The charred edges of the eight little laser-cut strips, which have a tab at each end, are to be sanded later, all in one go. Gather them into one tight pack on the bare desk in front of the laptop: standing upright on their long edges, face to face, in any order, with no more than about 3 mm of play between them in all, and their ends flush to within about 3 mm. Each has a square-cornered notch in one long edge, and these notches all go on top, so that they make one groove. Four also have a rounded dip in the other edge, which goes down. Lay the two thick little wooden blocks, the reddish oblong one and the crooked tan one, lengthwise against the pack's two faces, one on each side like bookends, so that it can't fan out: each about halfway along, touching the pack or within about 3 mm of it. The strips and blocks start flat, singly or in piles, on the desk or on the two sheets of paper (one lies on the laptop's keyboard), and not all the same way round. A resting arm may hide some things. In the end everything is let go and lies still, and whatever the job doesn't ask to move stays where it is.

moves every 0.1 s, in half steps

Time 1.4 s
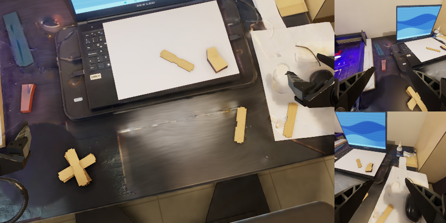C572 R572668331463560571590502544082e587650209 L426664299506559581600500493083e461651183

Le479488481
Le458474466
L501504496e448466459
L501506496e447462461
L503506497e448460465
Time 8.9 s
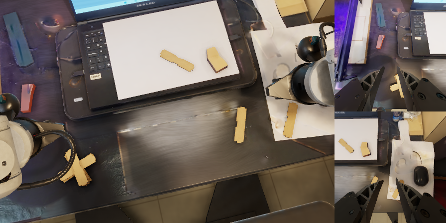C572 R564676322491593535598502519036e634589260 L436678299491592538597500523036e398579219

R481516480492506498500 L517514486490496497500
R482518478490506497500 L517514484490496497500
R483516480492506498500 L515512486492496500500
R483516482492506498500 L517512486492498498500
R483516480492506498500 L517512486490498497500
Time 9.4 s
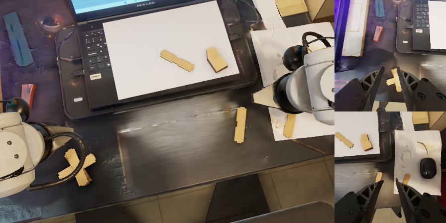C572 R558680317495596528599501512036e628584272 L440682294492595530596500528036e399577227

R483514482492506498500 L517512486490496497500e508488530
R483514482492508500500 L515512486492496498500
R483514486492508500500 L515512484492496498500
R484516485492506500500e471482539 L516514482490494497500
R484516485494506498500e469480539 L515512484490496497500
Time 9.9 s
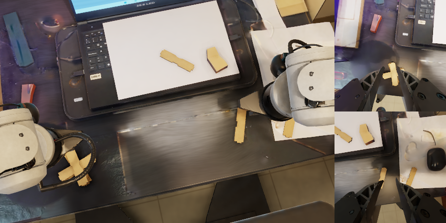C572 R554683312497598522600502506036e623581280 L444684291493597523595500532036e400576232

R484516483492506498500 L515512484490496497500
R484516483492506500500 L515512486492496498500
R485514487494506500500 L512512487492496498500
R485514487494508500500e470488528 L513512485492496498500
R486514490494508500500e468484528 L513510485492496498500
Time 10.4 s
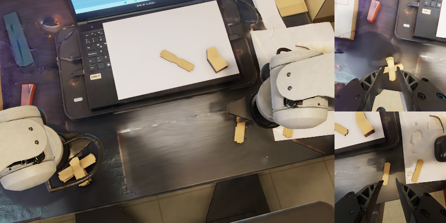C572 R550687308499599515600501498036e616579288 L448687287494599515593500536036e402576237

R494514494494504498500 L511510485492496498500
R494514494494504498500 L508508488494496498500
R492512493494506500500 L508508488494498498500
R492510493496506501500 L510508488494498498500e507492517
R493508496496504501500e483492514 L509506490494498498500e507490517
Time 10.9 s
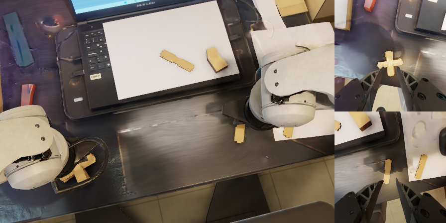C572 R547691306500600510600500493036e611578292 L451690283496600508592500540036e403576240

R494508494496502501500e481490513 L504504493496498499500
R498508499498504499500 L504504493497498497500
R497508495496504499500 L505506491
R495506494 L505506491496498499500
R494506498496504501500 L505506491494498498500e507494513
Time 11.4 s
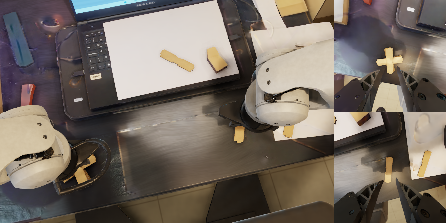C572 R546692305501600506599500490036e608578294 L452691281498600505591500541036e403575242

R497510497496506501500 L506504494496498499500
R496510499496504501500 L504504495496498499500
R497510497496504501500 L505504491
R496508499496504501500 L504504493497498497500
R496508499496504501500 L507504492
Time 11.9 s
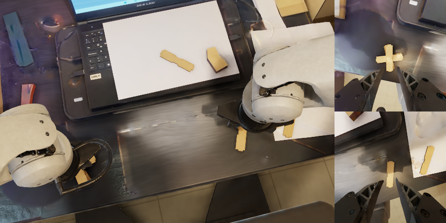C572 R546695304501600502599499486036e607579295 L453692280499600502590500543036e404575243

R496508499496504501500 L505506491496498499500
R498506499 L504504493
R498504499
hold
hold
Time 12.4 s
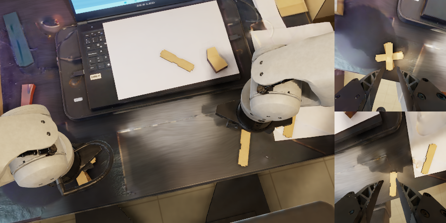C572 R545696304501600500599499484036e606580296 L453692279499600500590500544036e404575244

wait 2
R499500491 L499512504
R500500481 L496522507
R501500477 L495524509
R503502484 L496516505
R505502485 L498514506
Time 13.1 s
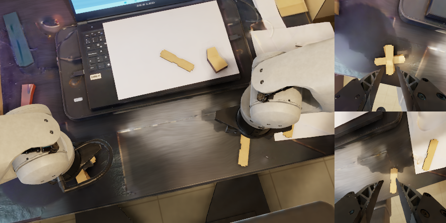C572 R545695301500600501599500484036e606580296 L452696280499600500590501544036e405577246

R504500480500502500500 L498516506
R503500478 L496518507e511494520
R505502485 L497510503e510490516
R504502487 L496506501
R503502484 L499506502
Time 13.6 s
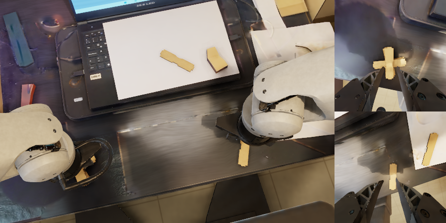C572 R545696297500600501599500483036e607580295 L452700281499600500590500544036e407577250

R503502484 L499510502
R504502487e495492503 L500508500
R504502489e495492503 L500506500
R504500489 Le508490509
R502502488 L500504500e509488511
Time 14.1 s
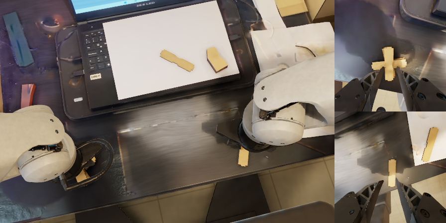C572 R545696294500600501599500483036e607580295 L452701281500600500590500544036e408577252

R502502488
R503502490
R503502490498502499500 L499502502
R501504490 L499504502
R502504488 L500504500
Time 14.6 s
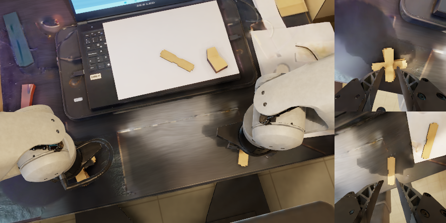C572 R545696292500600500598500482036e607580296 L452702282499600500590500544036e409576253

R501502490 L501504498
R501504490
R501504490 L501504498
R502504488 L500504500
R502504492 L500504500e506492508
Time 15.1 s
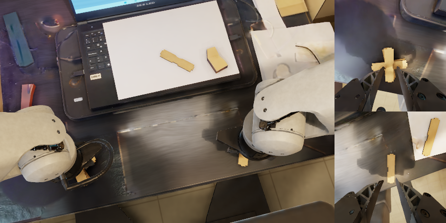C572 R545697290500600500598500482036e606581296 L452702282499600500590501544036e409576253

R502502494 Le506492506
hold
hold
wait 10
R500512500 L501500498
R500522500 L501496496
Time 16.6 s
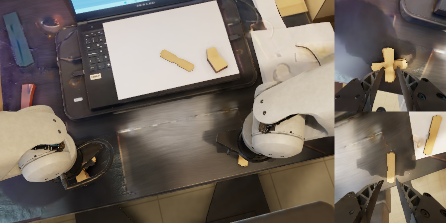C572 R545699289500600500598500482036e606582296 L452702282499600500590501544036e409575254

R503526499 L504496489
R504524499 L508498481
R502518501 L508502481
R502514501e484494510 L507502485
R499510502e482492509 L503504490
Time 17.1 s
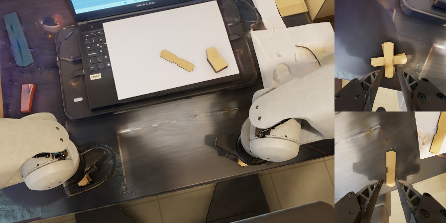C572 R545703289500600500598500482036e603584298 L454702279499600500590500544036e409575253

R503508503 L499504496
R501506503 L499504497
R502506501
L501502498499500497478
L501500498499500497478
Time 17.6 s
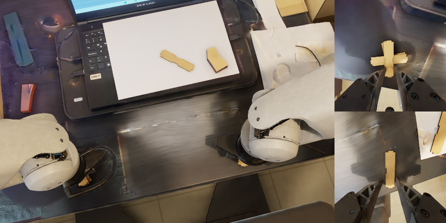C572 R546705289500600500598500482036e602584299 L454702278500600500590500544023e409576253

L498500499500500500488
L498500499500500500494
L501500498500500500494
L501500498500500500494
L500494500500500500504
L500488500
Re492492504 L500484500
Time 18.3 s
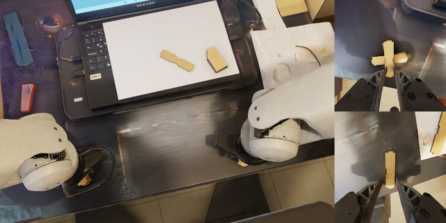C572 R546705289500600500598500482036e602583299 L453701278500600500590500544020e409575252

Re492490504 L500484500
L500484500
L502486501
L502488501
L500490500
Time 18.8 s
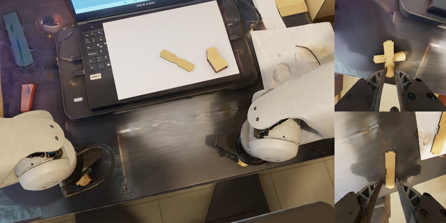C572 R546705289500600500598500482036e601583299 L453698278500600500590500544020e408573250

L500490500
L500490500
L502490501
L500490500
L500490500e490506484
